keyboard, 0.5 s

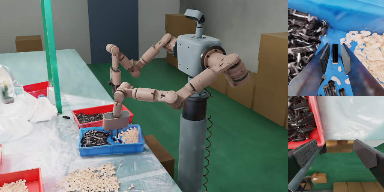R -209 744 2090, -2 100 2, -34 -2 94, 82. L -178 836 1598, -15 91 38, 93 0 36, 24. Camera 865, 0 34 94, 100 0 0

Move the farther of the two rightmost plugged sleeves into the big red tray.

R> x1 L> f4 x1
